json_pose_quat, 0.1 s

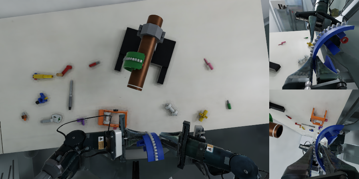R 127 -107 201, 21 84 -51, -97 10 -23, 22. L 138 -29 190, -2 -96 -26, -100 2 -1, 6. Camera 296 -17 696, 2 1 -100, -5 -100 -1
{"right": {"position": [0.127, -0.107, 0.201], "rotation": [0.429, -0.622, 0.605, 0.250], "gripper": 0.022}, "left": {"position": [0.138, -0.029, 0.190], "rotation": [0.432, 0.554, -0.570, 0.425], "gripper": 0.006}}

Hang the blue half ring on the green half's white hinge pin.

{"right": {"position": [0.127, -0.109, 0.203], "rotation": [0.431, -0.622, 0.605, 0.247]}, "left": {"position": [0.138, -0.028, 0.191], "rotation": [0.433, 0.552, -0.570, 0.428], "gripper": 0.000}}
